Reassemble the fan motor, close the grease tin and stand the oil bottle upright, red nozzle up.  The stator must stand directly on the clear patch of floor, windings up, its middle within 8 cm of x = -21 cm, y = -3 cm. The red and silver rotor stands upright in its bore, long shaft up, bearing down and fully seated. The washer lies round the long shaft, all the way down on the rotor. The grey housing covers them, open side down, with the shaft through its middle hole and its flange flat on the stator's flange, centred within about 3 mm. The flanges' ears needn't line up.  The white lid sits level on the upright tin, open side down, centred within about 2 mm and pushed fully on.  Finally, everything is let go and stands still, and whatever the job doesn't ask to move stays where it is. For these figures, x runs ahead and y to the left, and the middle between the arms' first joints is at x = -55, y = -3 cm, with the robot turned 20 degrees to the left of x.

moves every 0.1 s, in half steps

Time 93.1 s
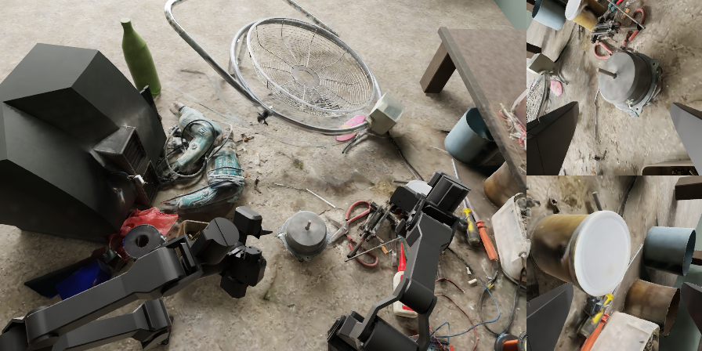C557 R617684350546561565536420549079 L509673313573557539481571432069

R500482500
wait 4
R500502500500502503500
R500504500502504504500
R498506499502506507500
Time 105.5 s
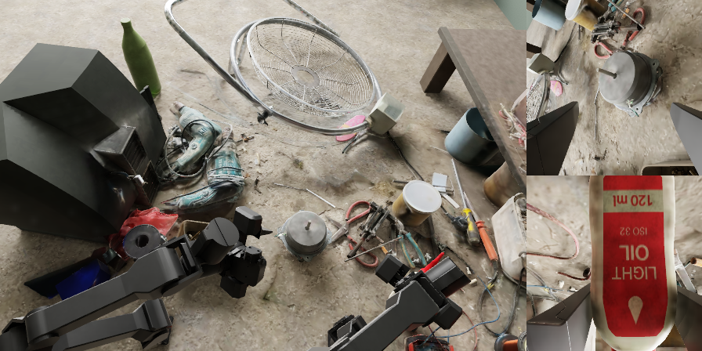C557 R606706299546581537430507571047 L509673313573557539481571432069

R503490503531508479490
R503490503531508476490
R500490503531506476490
R500490506531506476490
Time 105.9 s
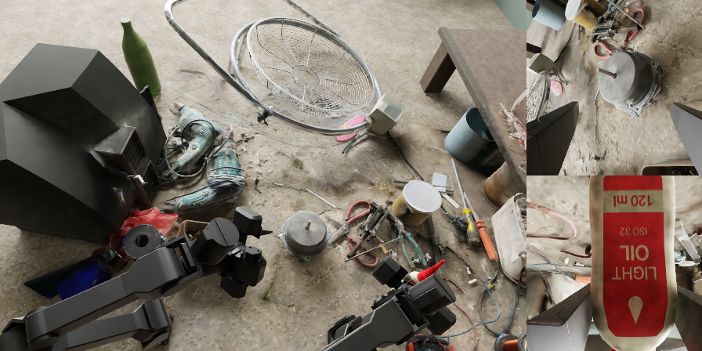C557 R606704300560563549435503576047 L509673313573557539481571432069

R503494505531504476490
R502502504520502483490
R500506503509500492490
R500506503505500497490
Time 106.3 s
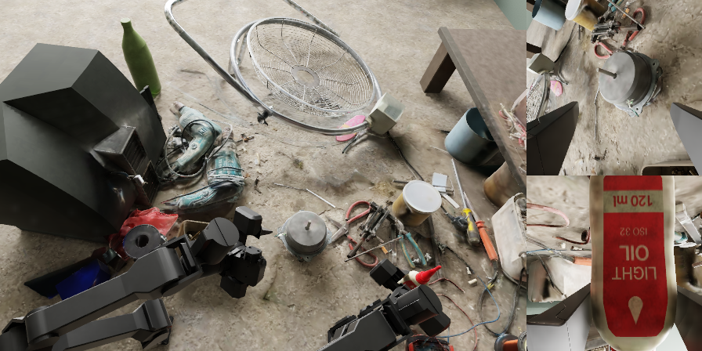C557 R607704301566551555436500577047 L509673313573557539481571432069

R502506501505500497490
R502506501504500495490
hold
R500506500
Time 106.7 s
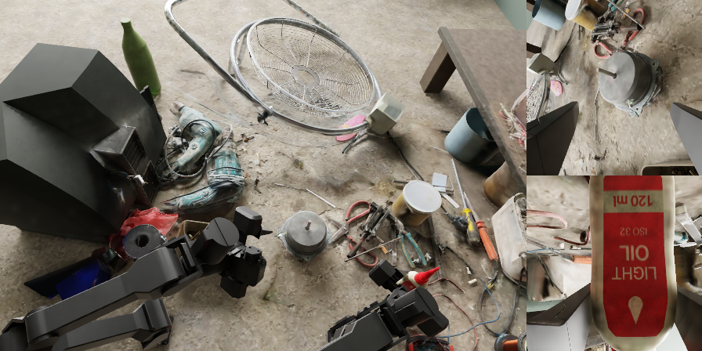C557 R607706301567548557436500576047 L509673313573557539481571432069

R500508500
R500508500
R500506500
R500506500
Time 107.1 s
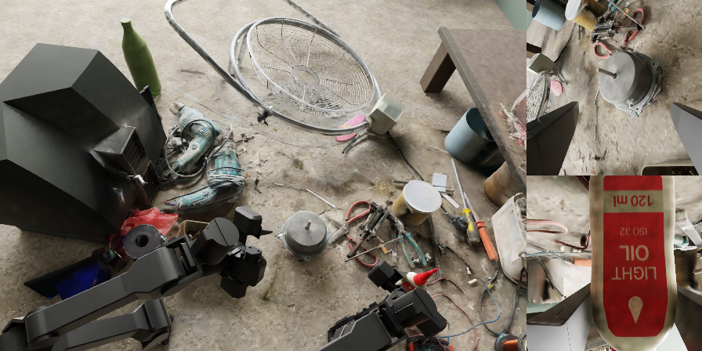C557 R607707301567548556436500577047 L509673313573557539481571432069

R500502500503500500532
R500498500501500498532
R500500500500500500523
hold
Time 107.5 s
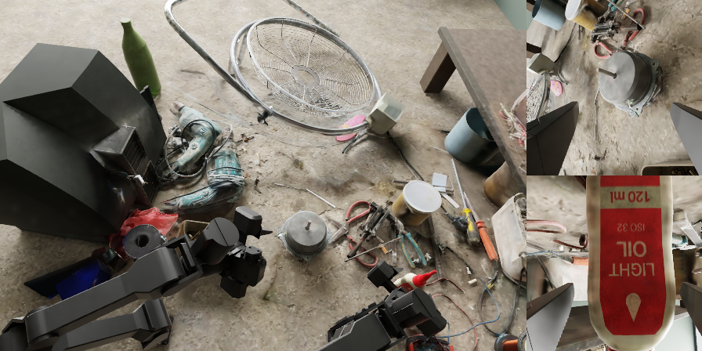C557 R607707301567547557435499576079 L509673313573557539481571432069

hold
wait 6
R486464488500502500500
R474430478500506500500
R468414473500506500500
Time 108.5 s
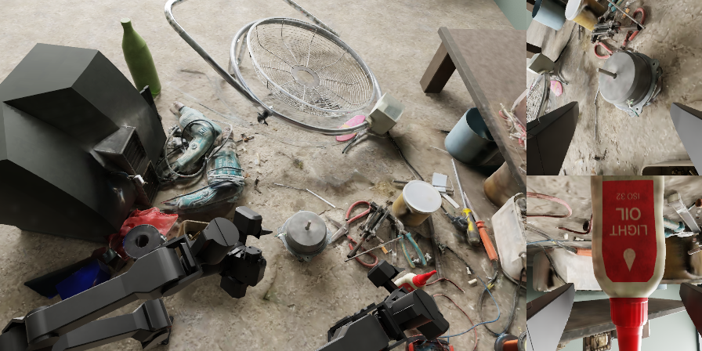C557 R603698299569547555437500578079 L509673313573557539481571432069

R469412474500506500500
R482446485
R494484495
hold
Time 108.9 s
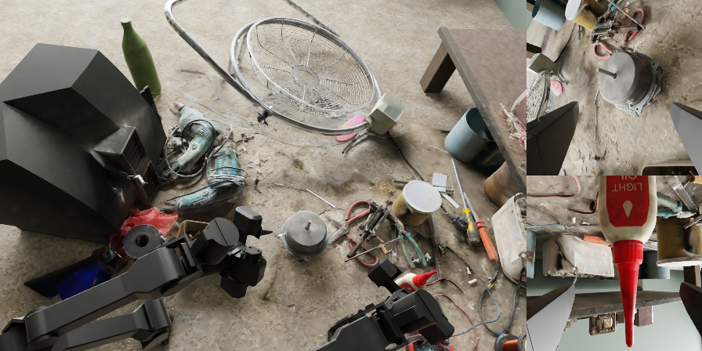C557 R600689296570546554440500580079 L509673313573557539481571432069

hold
hold
hold
hold
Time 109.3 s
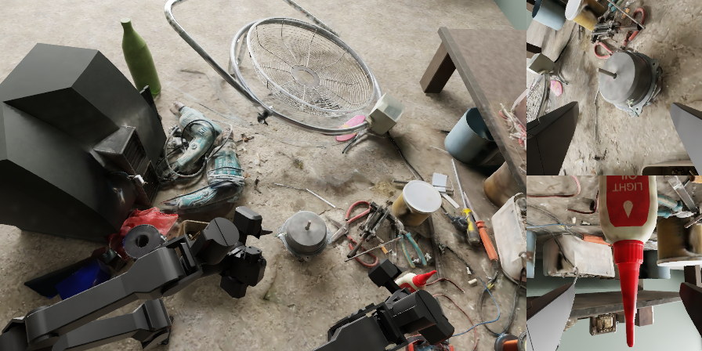C557 R600689296570546554440499580079 L509673313573557539481571432069

hold
hold
hold
hold
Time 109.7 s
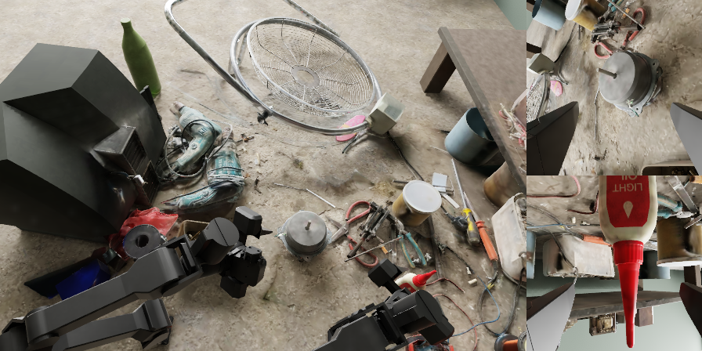C557 R600689296570547554439499580079 L509673313573557539481571432069

hold
hold
hold
hold
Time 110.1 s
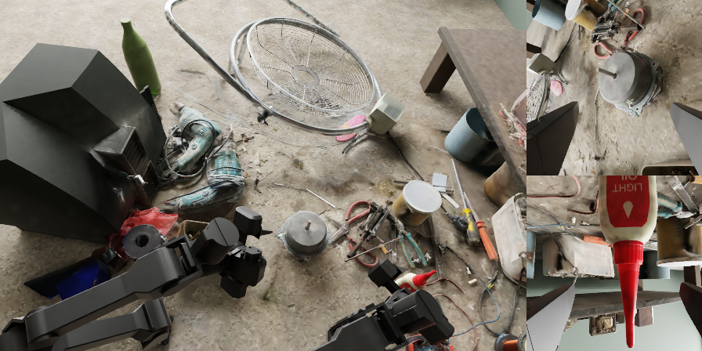C557 R600689296570547554439499580079 L509673313573557539481571432069

done
